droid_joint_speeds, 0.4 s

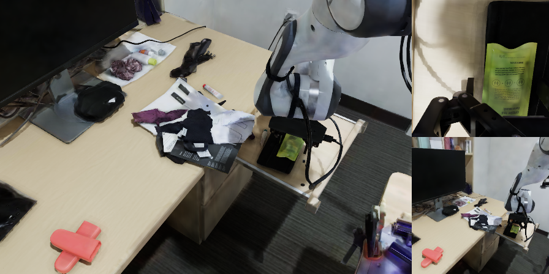R joints -29 49 -11 -118 32 165 17, 383 -377 -51, 0 0 -100, 99 10 0, 75. Camera 238 341 763, 35 -57 -75, -85 -52 0

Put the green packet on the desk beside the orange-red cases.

[-0.01, 0.00, 0.00, 0.00, 0.00, 0.00, 0.00, 0.59]
